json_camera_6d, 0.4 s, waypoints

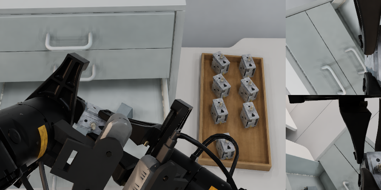R -47 41 542, -80 -51 30, 47 -86 -19, 26. L -88 18 545, 20 -15 97, -48 85 23, 19. Camera 765, 1 -60 -80
{"right": {"position": [-0.047, 0.041, 0.542], "rotation": [-0.360, 0.012, -0.933, 0.475, -0.858, -0.195], "gripper": 0.026}, "left": {"position": [-0.088, 0.018, 0.545], "rotation": [0.855, 0.510, -0.095, -0.479, 0.847, 0.232], "gripper": 0.019}}

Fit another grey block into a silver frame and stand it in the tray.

{"right": {"position": [-0.047, 0.041, 0.542], "rotation": [-0.360, 0.012, -0.933, 0.475, -0.858, -0.195], "gripper": 0.000}, "left": {"position": [-0.088, 0.018, 0.546], "rotation": [0.855, 0.509, -0.098, -0.479, 0.848, 0.228], "gripper": 0.033}}
